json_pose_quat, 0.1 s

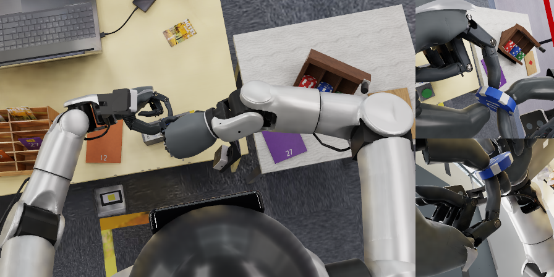R 348 13 304, 65 52 -56, -60 80 4, 6, tips 49 120 92, 41 130 117, 16 103 60, 2 115 66, -20 114 63. L 361 24 296, -79 -59 -20, -60 80 2, 21, tips 57 -119 103, 45 -146 109, 21 -111 51, 1 -118 56, -19 -119 55. Camera 153 -28 1260, 16 -3 -99, -19 -98 0
{"right": {"position": [0.348, 0.013, 0.304], "rotation": [0.438, -0.272, 0.840, 0.167], "gripper": 0.006, "thumb": [0.049, 0.120, 0.092], "index": [0.041, 0.130, 0.117], "middle": [0.016, 0.103, 0.060], "ring": [0.002, 0.115, 0.066], "little": [-0.020, 0.114, 0.063]}, "left": {"position": [0.361, 0.024, 0.296], "rotation": [0.604, 0.249, -0.732, 0.194], "gripper": 0.021, "thumb": [0.057, -0.119, 0.103], "index": [0.045, -0.146, 0.109], "middle": [0.021, -0.111, 0.051], "ring": [0.001, -0.118, 0.056], "little": [-0.019, -0.119, 0.055]}}

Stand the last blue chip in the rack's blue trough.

{"right": {"gripper": 0.000, "index": [0.041, 0.129, 0.116]}, "left": {"position": [0.370, 0.031, 0.299], "gripper": 0.026, "thumb": [0.057, -0.120, 0.102], "index": [0.045, -0.145, 0.109]}}
